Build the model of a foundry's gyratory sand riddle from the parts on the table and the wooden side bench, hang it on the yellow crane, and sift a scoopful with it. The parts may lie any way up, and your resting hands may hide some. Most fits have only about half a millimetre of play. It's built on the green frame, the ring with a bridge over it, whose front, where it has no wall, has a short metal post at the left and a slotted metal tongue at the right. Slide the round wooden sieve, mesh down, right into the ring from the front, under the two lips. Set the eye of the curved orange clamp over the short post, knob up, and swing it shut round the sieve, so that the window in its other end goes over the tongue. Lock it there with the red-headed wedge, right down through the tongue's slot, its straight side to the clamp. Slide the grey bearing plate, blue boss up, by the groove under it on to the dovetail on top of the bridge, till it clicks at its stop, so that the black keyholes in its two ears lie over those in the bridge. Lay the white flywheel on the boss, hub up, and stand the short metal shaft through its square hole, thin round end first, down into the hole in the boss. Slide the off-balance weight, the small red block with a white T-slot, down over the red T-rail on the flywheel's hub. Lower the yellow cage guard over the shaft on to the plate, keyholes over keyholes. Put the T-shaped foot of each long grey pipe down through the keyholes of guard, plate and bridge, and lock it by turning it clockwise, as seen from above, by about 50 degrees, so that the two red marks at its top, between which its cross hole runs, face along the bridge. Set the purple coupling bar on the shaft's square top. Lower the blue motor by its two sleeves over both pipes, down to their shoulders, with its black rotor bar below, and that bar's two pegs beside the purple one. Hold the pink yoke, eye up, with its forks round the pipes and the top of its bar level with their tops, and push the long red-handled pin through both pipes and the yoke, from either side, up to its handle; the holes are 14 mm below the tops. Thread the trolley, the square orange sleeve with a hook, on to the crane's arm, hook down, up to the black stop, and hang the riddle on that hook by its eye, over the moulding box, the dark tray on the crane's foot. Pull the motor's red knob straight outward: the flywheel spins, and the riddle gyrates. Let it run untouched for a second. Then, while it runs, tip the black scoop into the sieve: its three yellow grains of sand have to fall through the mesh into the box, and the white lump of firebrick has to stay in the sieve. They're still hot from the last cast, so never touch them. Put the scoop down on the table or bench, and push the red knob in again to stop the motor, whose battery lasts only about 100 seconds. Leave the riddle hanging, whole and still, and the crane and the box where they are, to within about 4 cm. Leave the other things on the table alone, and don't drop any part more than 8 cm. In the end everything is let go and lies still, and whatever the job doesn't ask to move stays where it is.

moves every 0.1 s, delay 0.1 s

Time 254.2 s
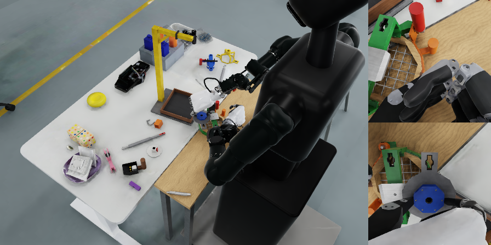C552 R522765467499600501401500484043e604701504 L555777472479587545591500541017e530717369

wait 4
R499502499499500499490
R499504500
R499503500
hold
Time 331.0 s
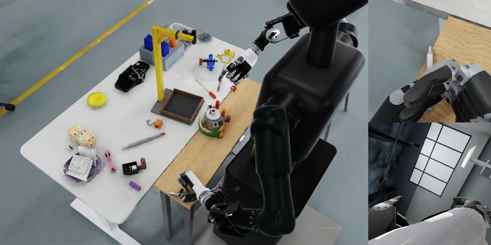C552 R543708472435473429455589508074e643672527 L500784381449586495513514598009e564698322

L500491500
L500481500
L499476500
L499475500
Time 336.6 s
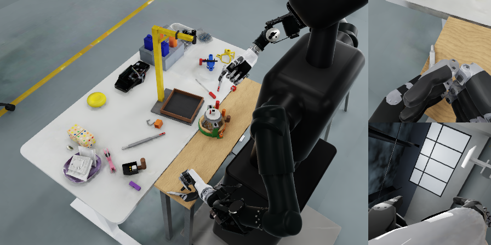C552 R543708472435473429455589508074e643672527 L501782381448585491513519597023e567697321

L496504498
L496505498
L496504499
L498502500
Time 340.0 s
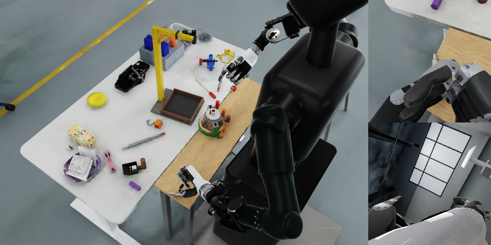C552 R543708472435473429455589508074e643672527 L500774381448585490514520597014e565691317

hold
hold
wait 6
L498494508
L496489516
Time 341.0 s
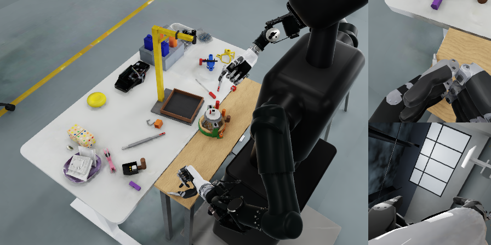C552 R543708472435473429455589508074e643672527 L499774381448585490514520597022e565691317

L494485521
L493485521
L495490513e504507504
L498496505e507505503
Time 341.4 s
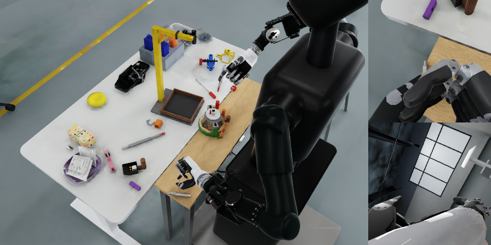C552 R543708472435473429455589508074e643672527 L497769388448585490514520597022e564692318

hold
hold
hold
L506509494503497503505
L510516489505494506505
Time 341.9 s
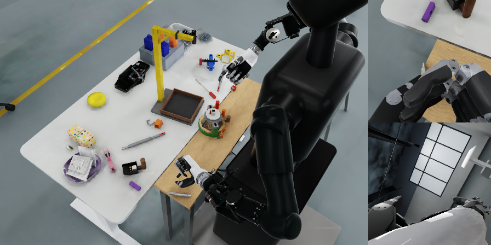C552 R543708472435473429455589508074e643672527 L497768388447584491513519597023e566693319

L514520486505493505500
L508511493503496502500
L507509494502497501500
L506508495502497503500
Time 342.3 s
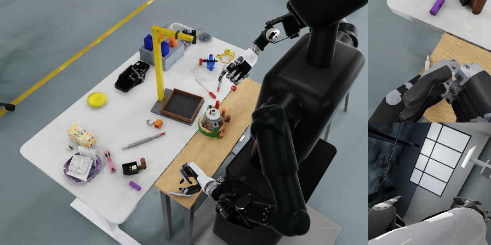C552 R543708472435473429455589508074e643672527 L501774384442581491505514599024e572696322

L507510494502497503500
L505508495502497502500
L504507496502497501500
L504506497502498502500
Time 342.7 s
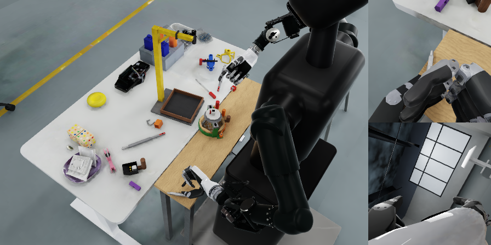C552 R543708472435473429455589508074e643672527 L503777382439579491501512599024e575698323

L504506496502498502500
L504507496502498502500
L502505498e509506508
L501502500e508504506
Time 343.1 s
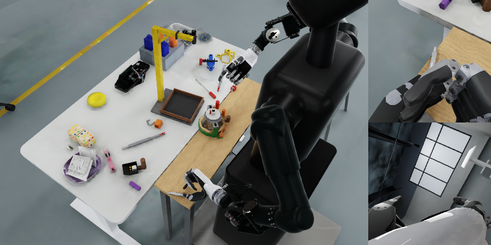C552 R543708472435473429455589508074e643672527 L504779381437577492498509600024e577699325

hold
hold
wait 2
L498502500
L496504499
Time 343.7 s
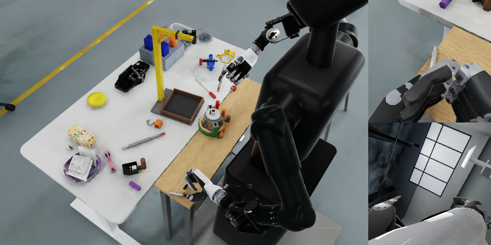C552 R543708472435473429455589508074e643672527 L504779381437577492498509600024e578700326

L495504499500501500500
L495504499
L494504498
L495504499
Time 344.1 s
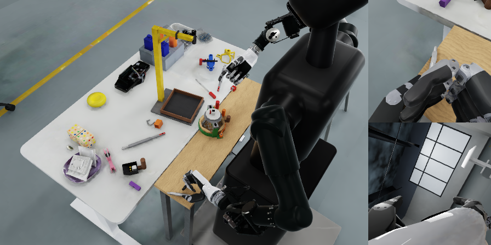C552 R543708472435473429455589508074e643672527 L503781381437577492499509600024e577701327

L495504499
L495505499
L495504500e500505505
L495504500e500505505
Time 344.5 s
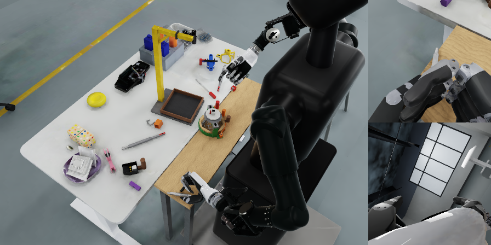C552 R543708472435473429455589508074e643672527 L501783380437577492499509600024e575703328

L495505499
L496504499
L498502500
hold
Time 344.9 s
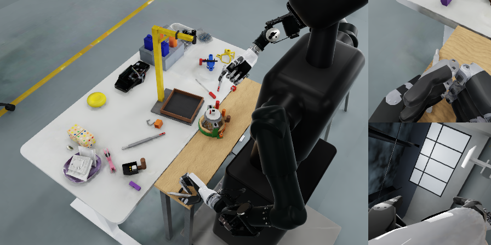C552 R543708472435473429455589508074e643672527 L500784380437577492499509600024e575705329

hold
hold
hold
hold
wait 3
